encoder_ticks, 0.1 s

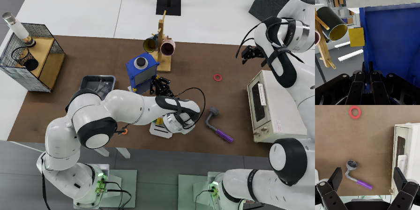R joints 0 -6 -3 -103 2 98 2, 534 -420 319, 2 4 -100, -9 -100 -4, 87. L joints -33 31 -34 -116 101 65 43, 509 61 206, 79 59 17, -61 79 4, 7. Camera -40 12 1045, 41 1 -91, 6 -100 1
2044,1977,2010,874,2075,3164,2067,87,1676,2396,1656,730,3196,2789,2541,7

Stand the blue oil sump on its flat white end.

2044,1977,2010,874,2075,3164,2067,87,1651,2440,1652,785,3228,2827,2560,0
